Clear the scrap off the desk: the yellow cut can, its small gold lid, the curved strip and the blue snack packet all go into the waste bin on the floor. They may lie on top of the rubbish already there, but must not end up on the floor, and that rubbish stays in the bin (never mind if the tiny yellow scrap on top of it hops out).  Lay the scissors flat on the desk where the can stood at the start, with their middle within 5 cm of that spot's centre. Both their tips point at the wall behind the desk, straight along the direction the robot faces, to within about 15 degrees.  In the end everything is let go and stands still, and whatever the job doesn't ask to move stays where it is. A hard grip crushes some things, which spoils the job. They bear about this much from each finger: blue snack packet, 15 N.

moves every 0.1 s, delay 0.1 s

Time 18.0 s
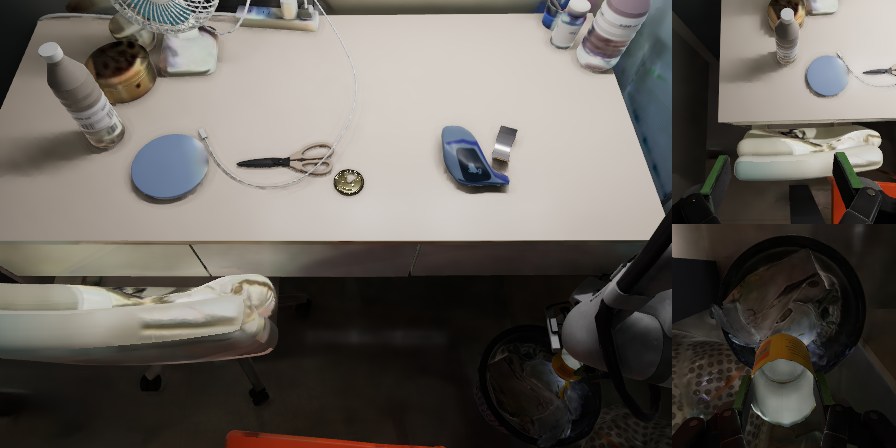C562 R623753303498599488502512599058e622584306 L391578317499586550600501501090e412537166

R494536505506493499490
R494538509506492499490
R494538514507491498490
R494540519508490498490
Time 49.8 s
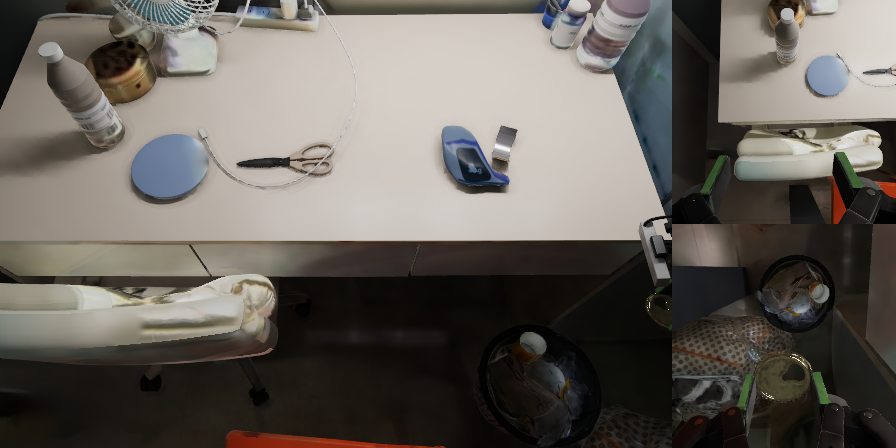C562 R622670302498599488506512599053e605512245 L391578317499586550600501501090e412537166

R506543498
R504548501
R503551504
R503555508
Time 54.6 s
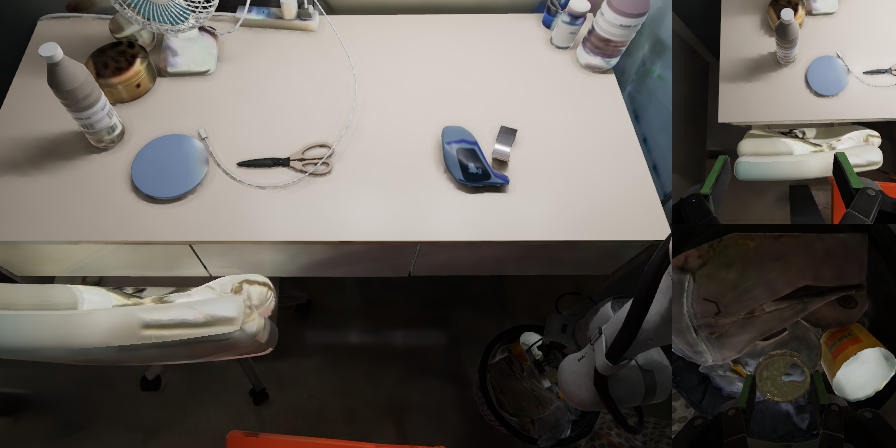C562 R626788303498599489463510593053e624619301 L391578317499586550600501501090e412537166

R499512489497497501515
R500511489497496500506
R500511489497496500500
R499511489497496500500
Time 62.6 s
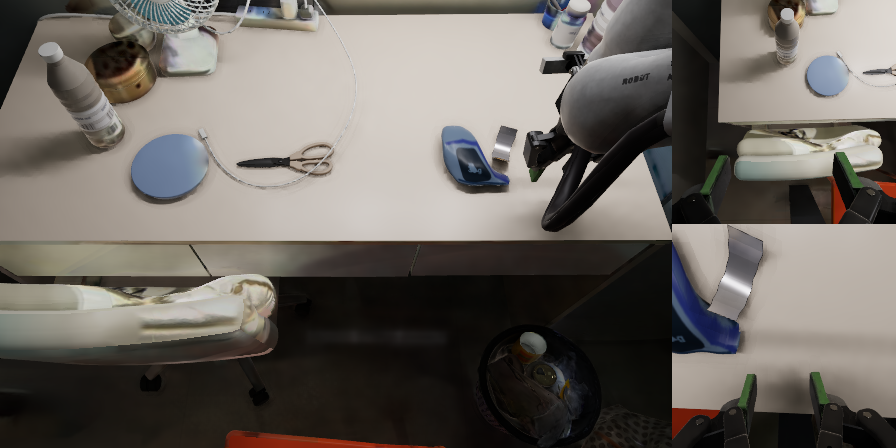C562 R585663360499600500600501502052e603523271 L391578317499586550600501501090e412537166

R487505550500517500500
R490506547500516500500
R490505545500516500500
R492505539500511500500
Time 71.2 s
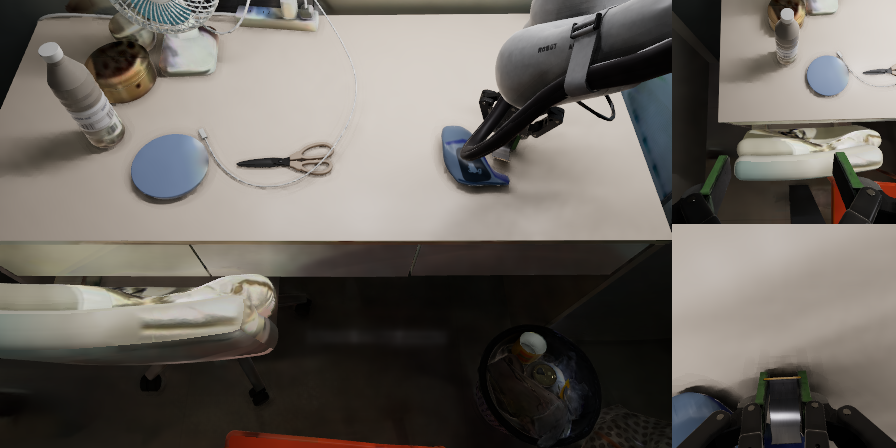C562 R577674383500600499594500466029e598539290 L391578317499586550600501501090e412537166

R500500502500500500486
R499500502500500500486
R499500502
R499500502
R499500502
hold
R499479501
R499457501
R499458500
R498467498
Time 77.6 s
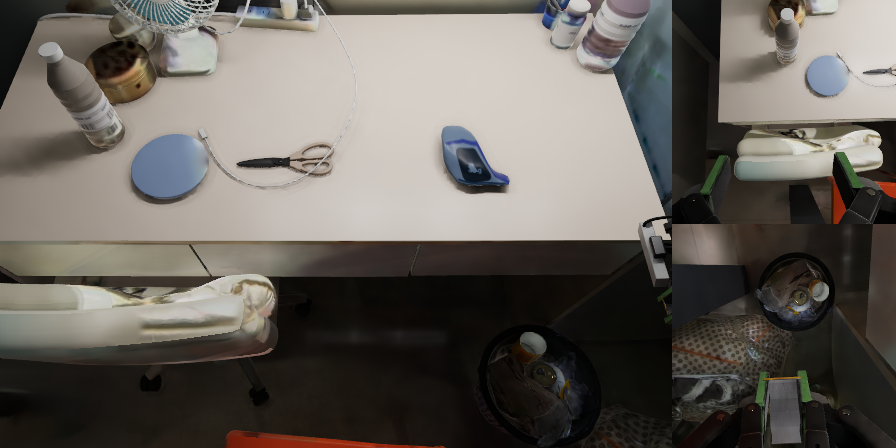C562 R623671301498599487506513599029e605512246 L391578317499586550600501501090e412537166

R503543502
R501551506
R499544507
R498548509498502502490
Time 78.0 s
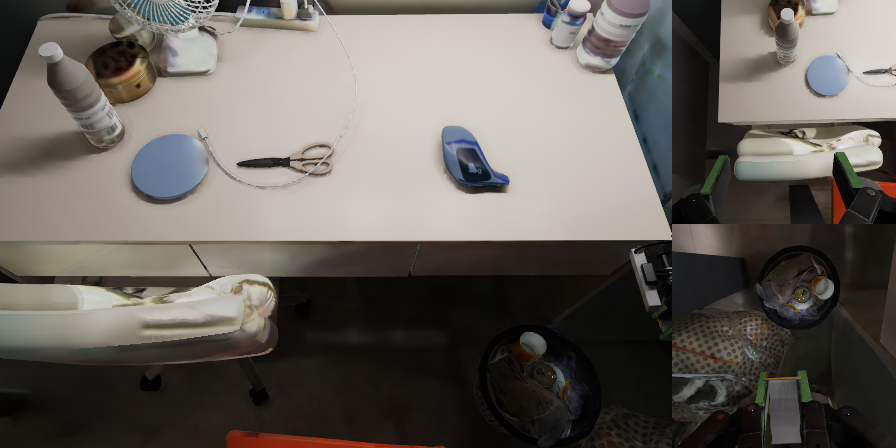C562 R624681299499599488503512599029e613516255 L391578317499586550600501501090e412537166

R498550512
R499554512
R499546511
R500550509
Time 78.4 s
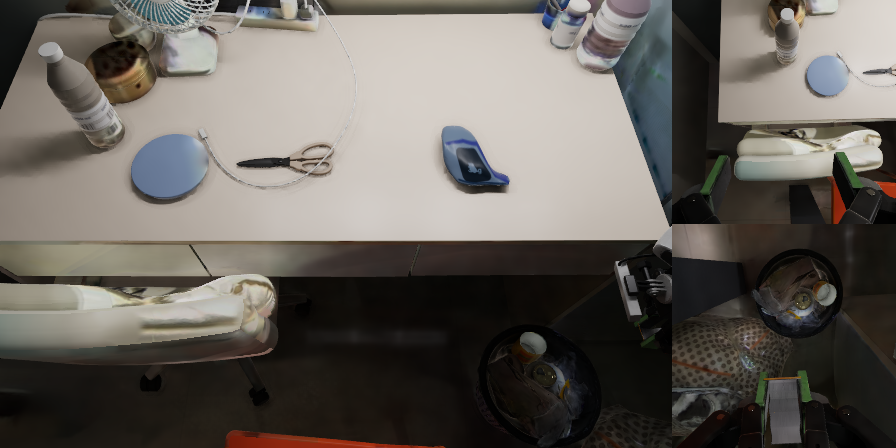C562 R623692299497599487504513599029e620523268 L391578317499586550600501501090e412537166

R502552509
R503556508
R503548507
R503551506
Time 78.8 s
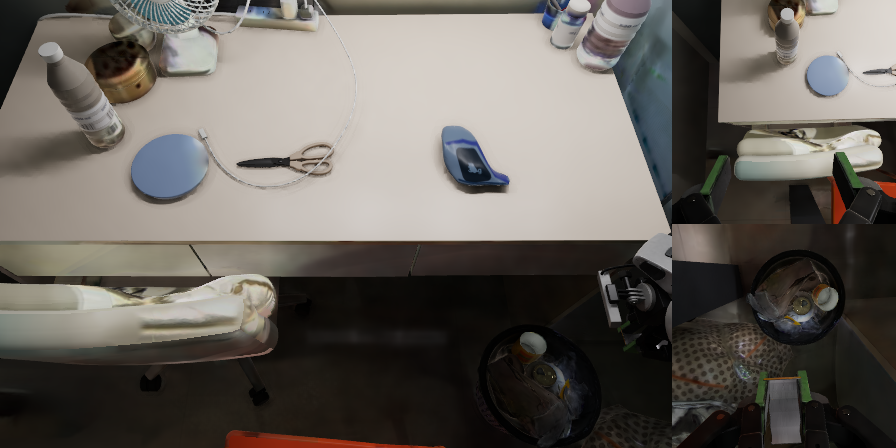C562 R623703300496599487504513599029e622533281 L391578317499586550600501501090e412537166

R503554505
R504557505
R504549504
R503552504
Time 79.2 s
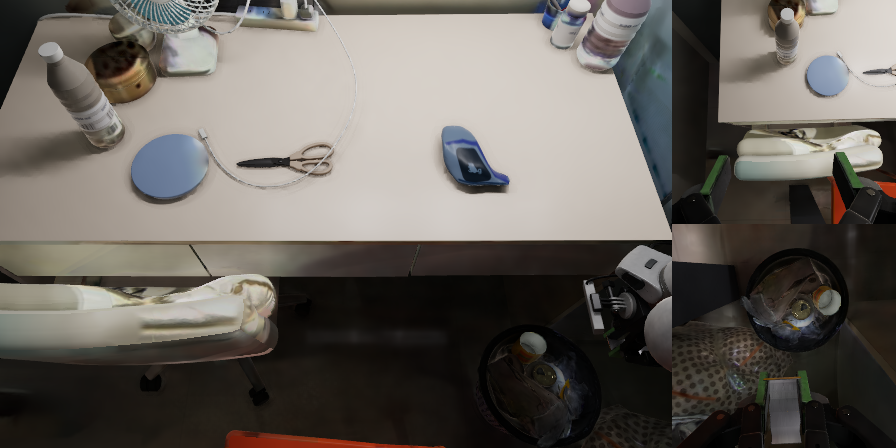C562 R623715300496599487504513599029e623545291 L391578317499586550600501501090e412537166

R503554504
R504558504
R504549503
R505552502
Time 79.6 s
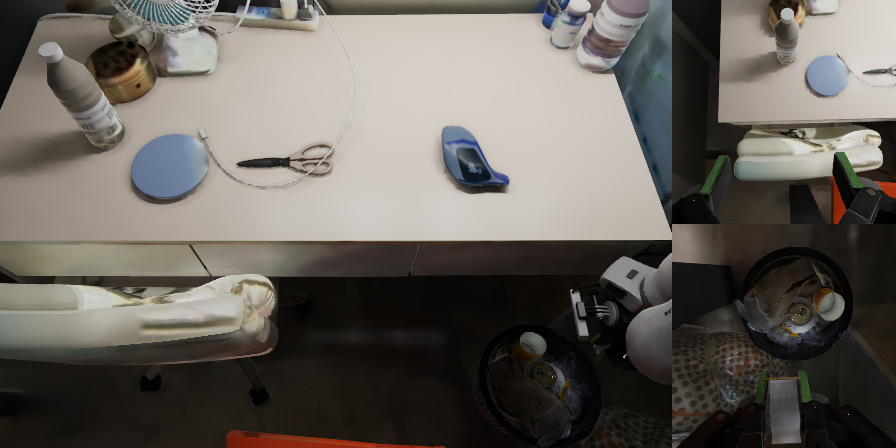C562 R622727301496599487504513599029e623557298 L391578317499586550600501501090e412537166

R505554502
R506558502
R506549501
R508552501
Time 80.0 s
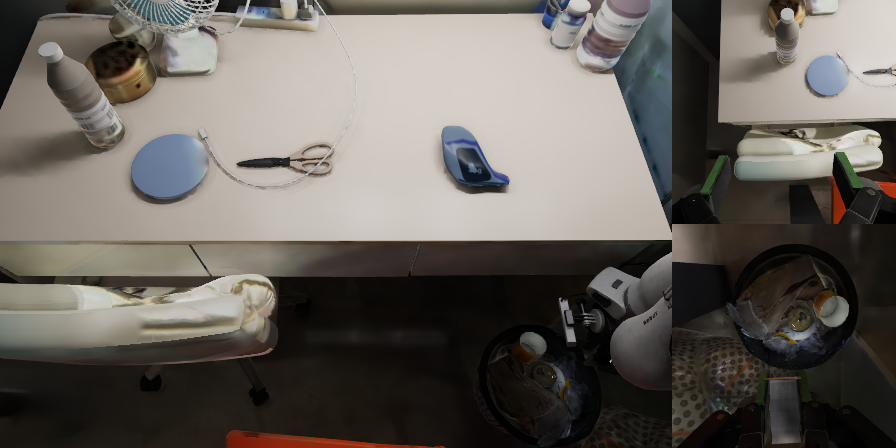C562 R623739301496599487504514599029e624569303 L391578317499586550600501501090e412537166

R510554501
R511558502
R510549501
R512551501
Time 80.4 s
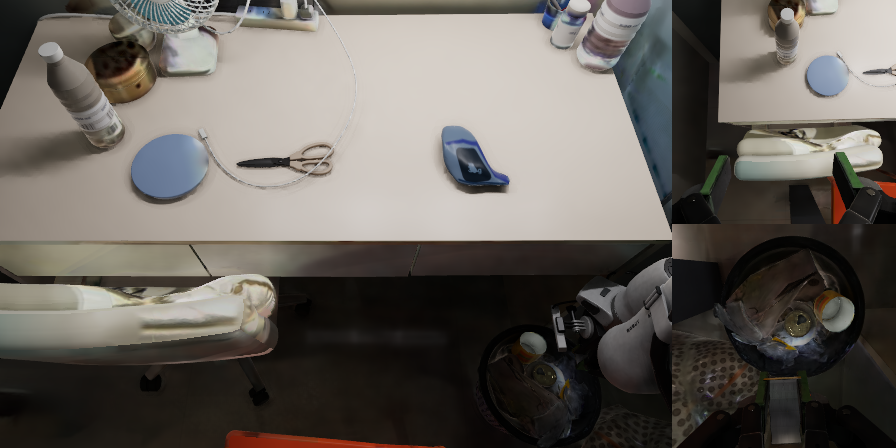C562 R624750302496599486504514599029e624581305 L391578317499586550600501501090e412537166

R514553500
R517557501
R515548499
R515551498
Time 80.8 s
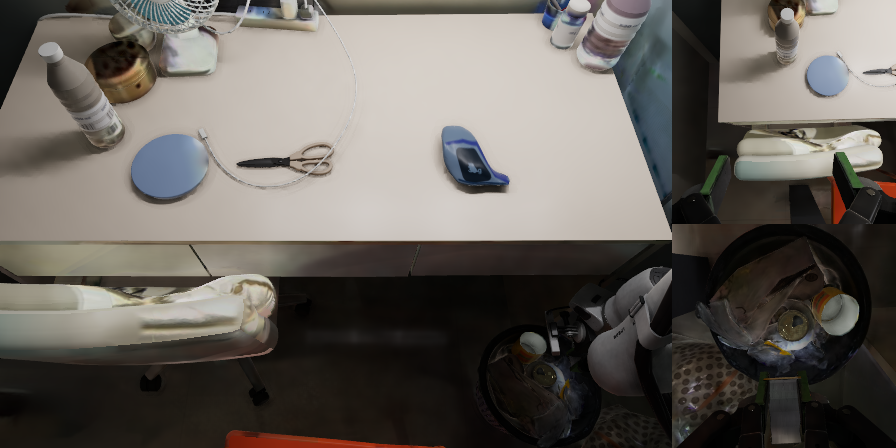C562 R627762303497599487504513599029e626593305 L391578317499586550600501501090e412537166

R514553497
R513556498
R510549497
R507547497
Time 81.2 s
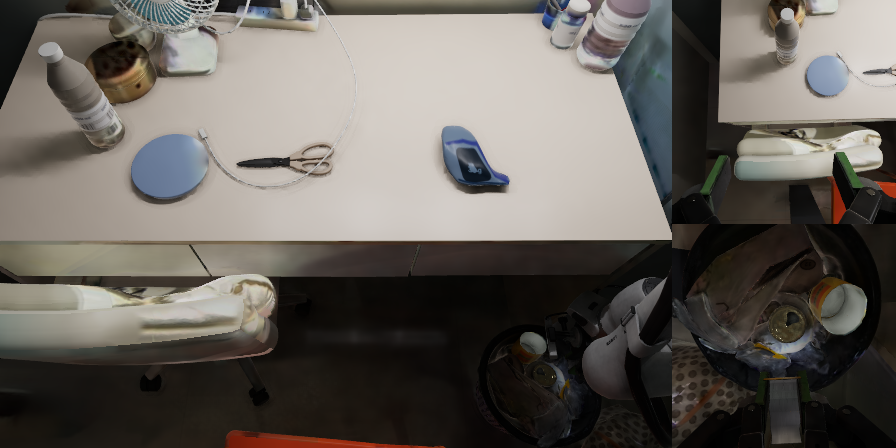C562 R631773303498599488506512599029e628603304 L391578317499586550600501501090e412537166

R504543496
R502539496
R501536496
R501532495
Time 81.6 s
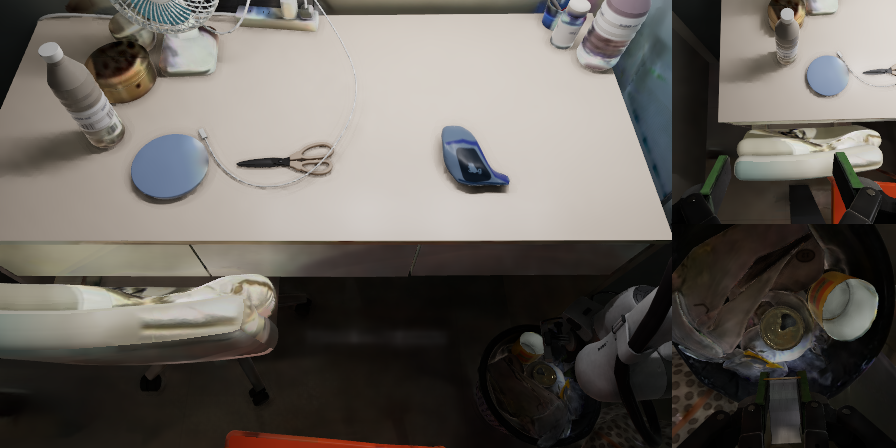C562 R632781304498599488507512599029e629612302 L391578317499586550600501501090e412537166

R501528495498498500490
R501525494498498500490
R500523494498498500490
R500522493497498501490
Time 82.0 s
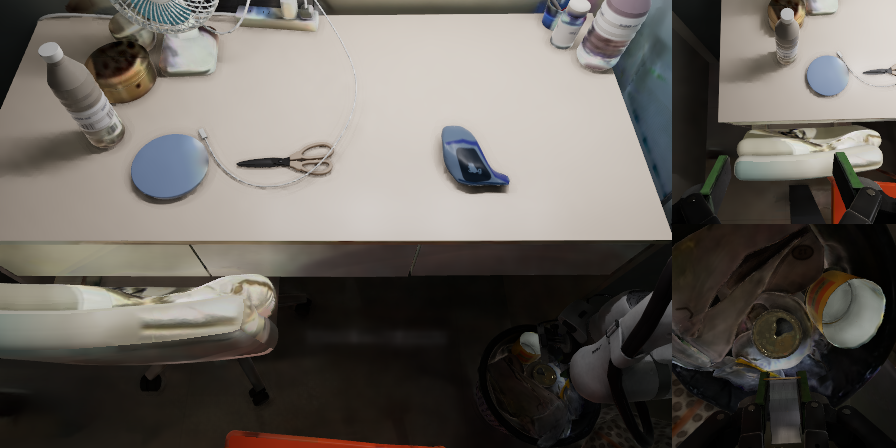C562 R632786304498599488507512599029e629617300 L391578317499586550600501501090e412537166

R500519493497498501490
R500517493497498501490
R500517493498498500490
R499515492498497500517
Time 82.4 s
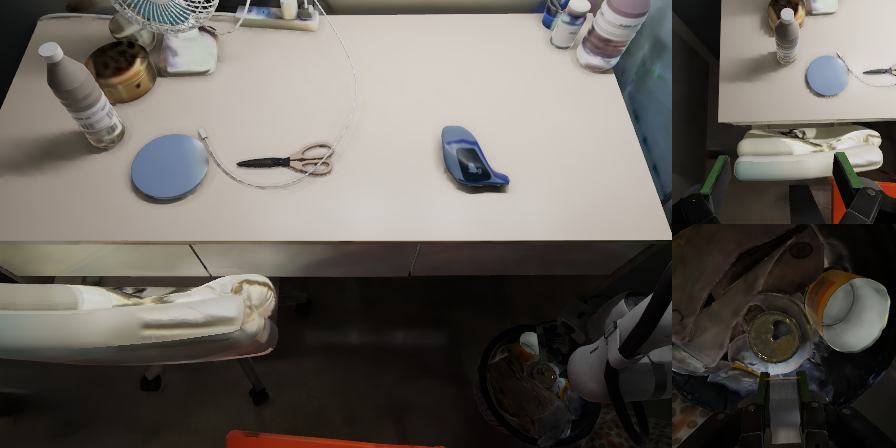C562 R633788305497599488507512599029e630619299 L391578317499586550600501501090e412537166

R498513492497497500517
R498512492497497500518
R498511493497497500509
R498510492497497500500
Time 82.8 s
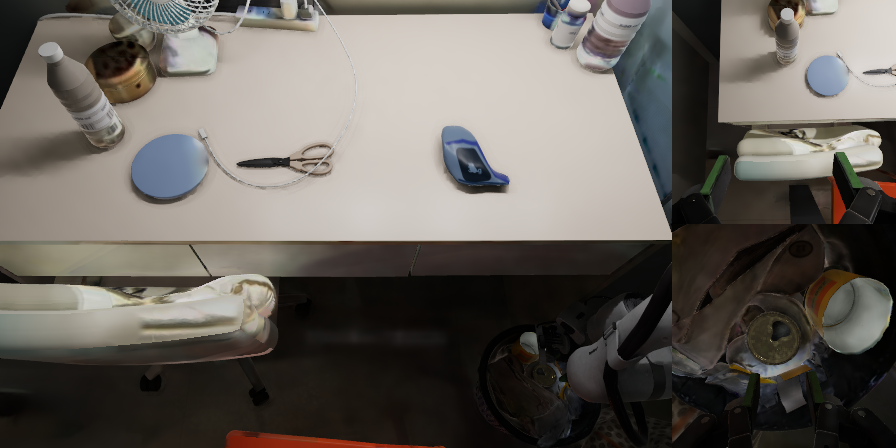C562 R633789305497599488507512599046e630620298 L391578317499586550600501501090e412537166

R498510492497497500500
R499509493
R499507496
R500504498
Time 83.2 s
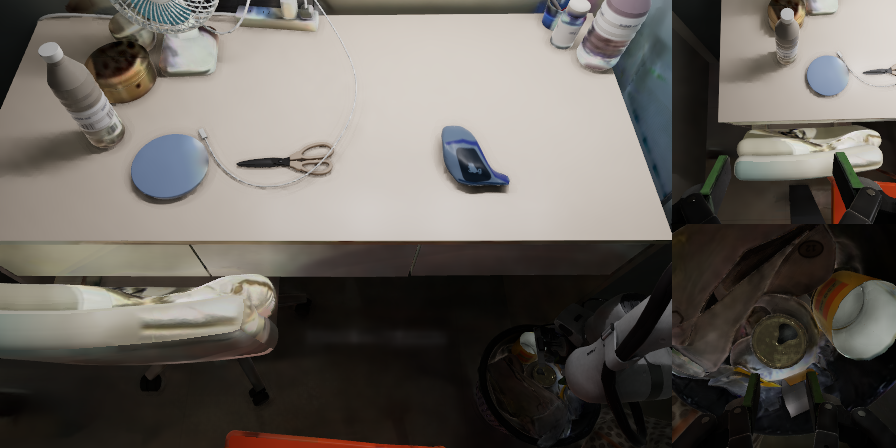C562 R632791303498599486505514599046e630621298 L391578317499586550600501501090e412537166

hold
hold
R501498500
R501498500
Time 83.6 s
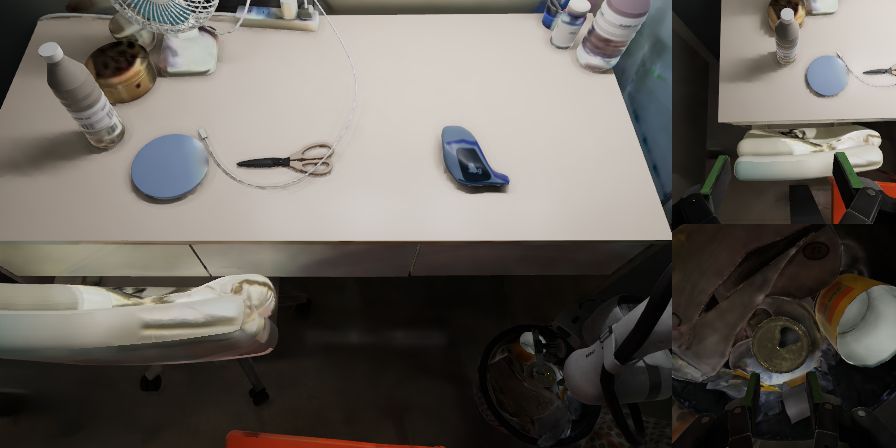C562 R632792303498599486504514599046e630622298 L391578317499586550600501501090e412537166

R501498499
R501498499
R501498499
R501498499
R501498499
R501498499
R501498499
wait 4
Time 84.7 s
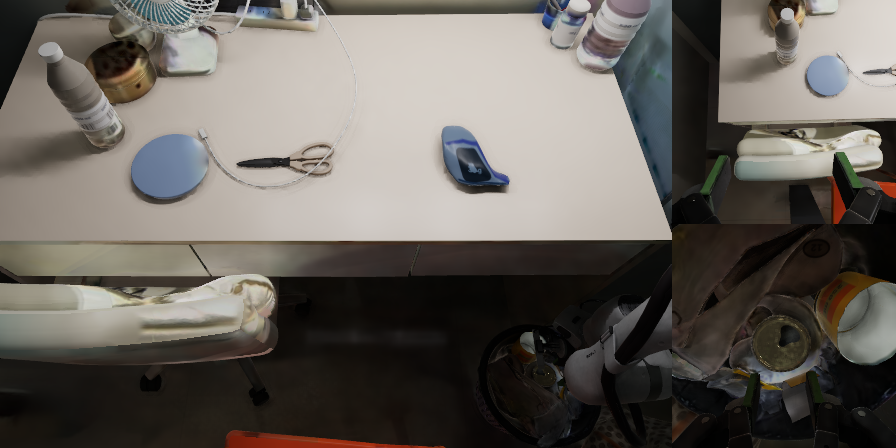C562 R632792302498599486504514599046e630622298 L391578317499586550600501501090e412537166

hold
hold
hold
hold
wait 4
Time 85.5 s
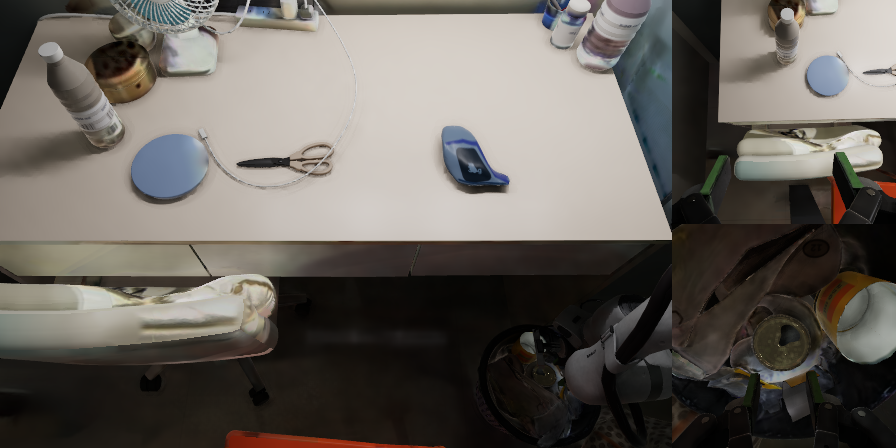C562 R632792302498599486504514599046e630622298 L391578317499586550600501501090e412537166

hold
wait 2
R499481501
R498460501
R493438500501500500540
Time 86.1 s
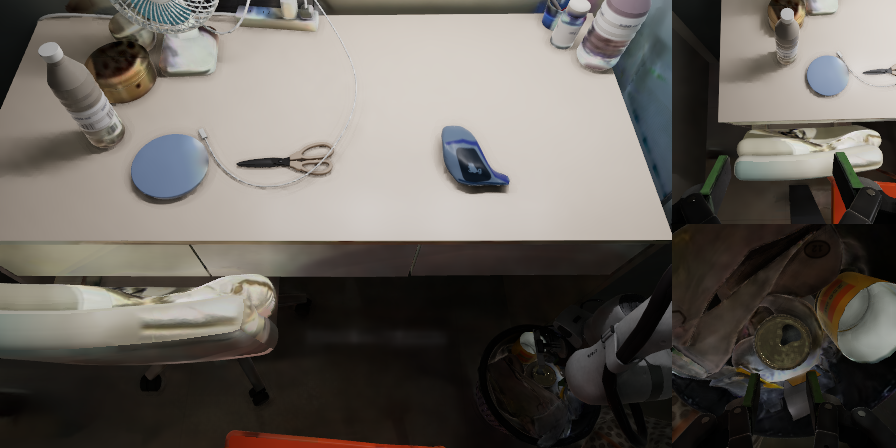C562 R632789302497599486504514599046e630617299 L391578317499586550600501501090e412537166

R489422499500500500540
R483414496499500499540
R478411494499500499530
R478411494499500499517
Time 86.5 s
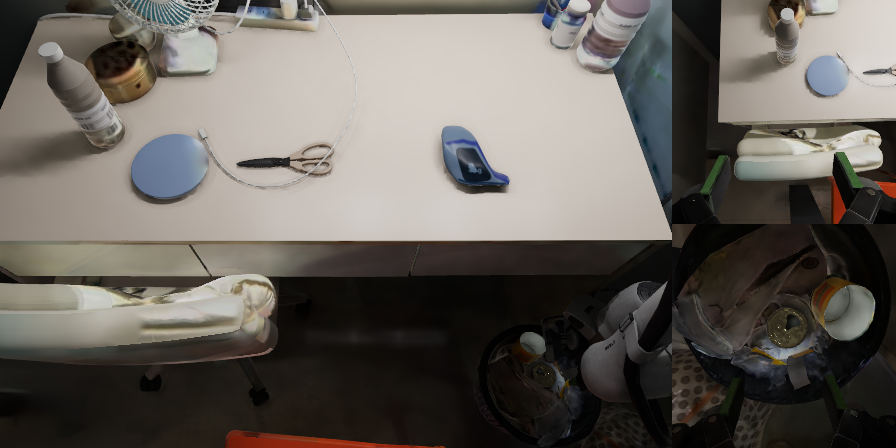C562 R629769303497599487505514599086e628600304 L391578317499586550600501501090e412537166

R480412494
R487412495
R493413497
R498413498
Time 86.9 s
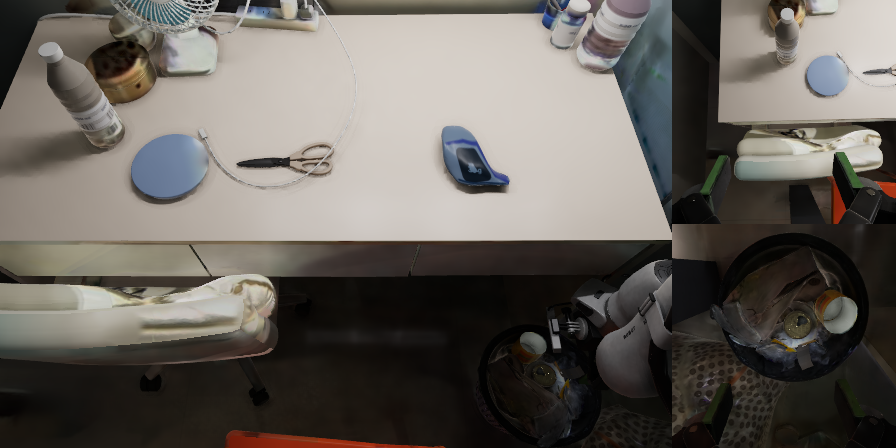C562 R623745301497599486505514599090e622576304 L391578317499586550600501501090e412537166

R502413499
R503413499
R504413501
R504412502
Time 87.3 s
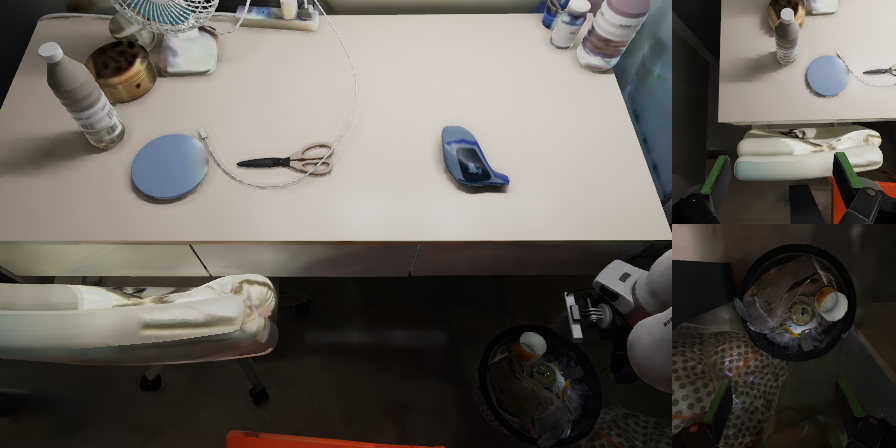C562 R623721300498599485504515599090e622552295 L391578317499586550600501501090e412537166

R503412504
R504412505
R506411505
R509411505
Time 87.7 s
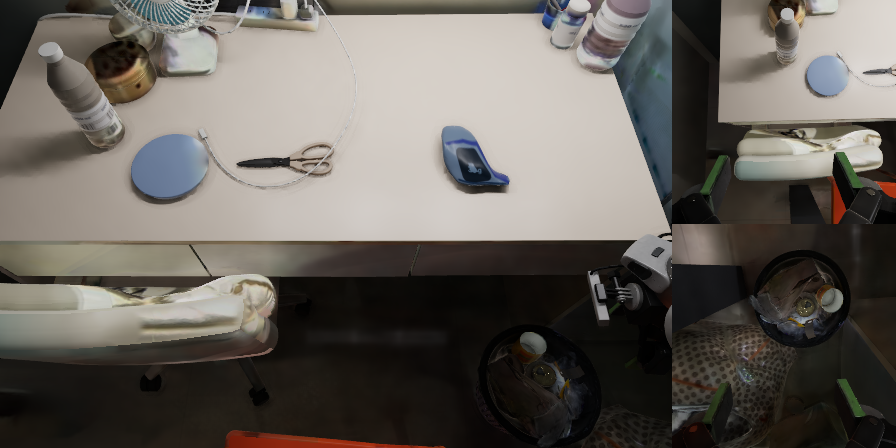C562 R621698300497599484506516599090e621529274 L391578317499586550600501501090e412537166

R510412504
R505413509502498499500
R499415514503498498500
R488432527504503497500
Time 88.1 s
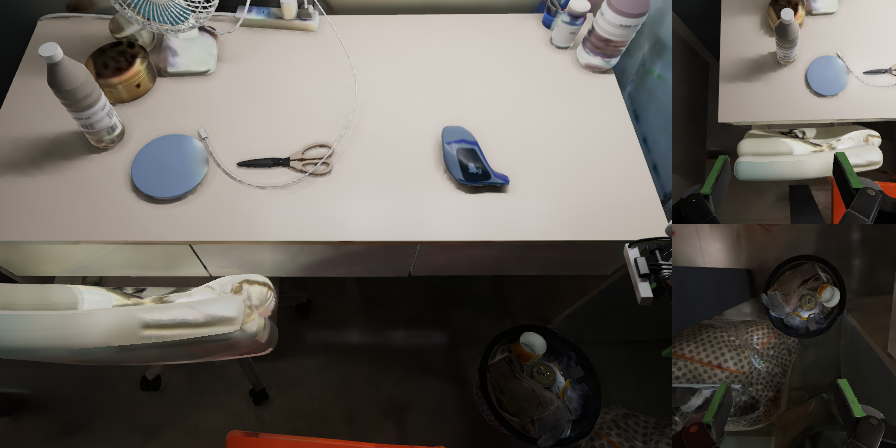C562 R622674300495598483507517598090e610514251 L391578317499586550600501501090e412537166

R479450538505508497500
R473467543506511498500
R465483548505513501500
R461491554505514503500
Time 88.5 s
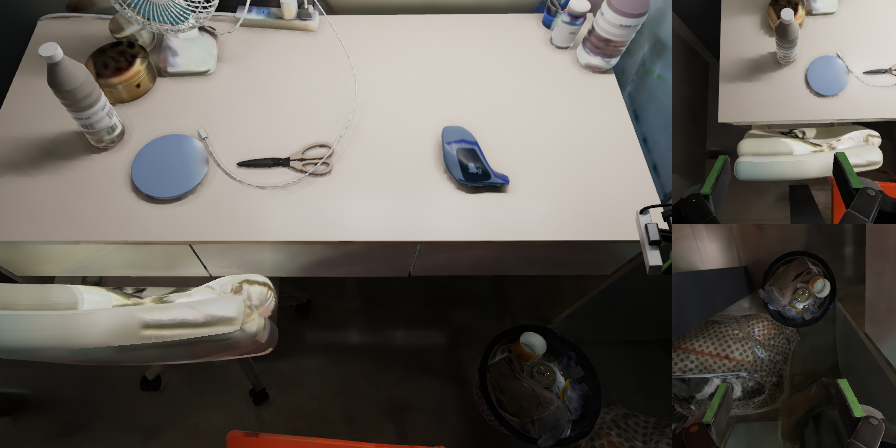C562 R618663304501599486517513598090e596511239 L391578317499586550600501501090e412537166

R458495559505515504500
R462497553504512505500
R460500555504512505500
R459502557504512505500
